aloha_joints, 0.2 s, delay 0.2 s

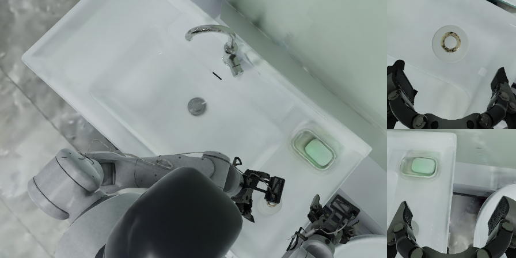R joints -90 -80 94 -127 -77 -4 63, 454 -240 169, 81 13 -57, 15 -99 -1, 121. L joints 71 -82 -47 -110 71 -12 -73, 335 -73 97, 30 -53 -80, -87 -49 0, 120. Camera 97 -48 1518, 17 17 -97, 71 -70 0
[1.238, -1.439, -0.813, -1.924, 1.244, -0.217, -1.281, 0.99, -1.570, -1.399, 1.632, -2.220, -1.336, -0.071, 1.098, 1.00]

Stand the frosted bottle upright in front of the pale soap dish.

[1.216, -1.393, -0.840, -2.078, 1.161, -0.165, -1.405, 1.00, -1.570, -1.399, 1.632, -2.220, -1.336, -0.071, 1.098, 1.00]
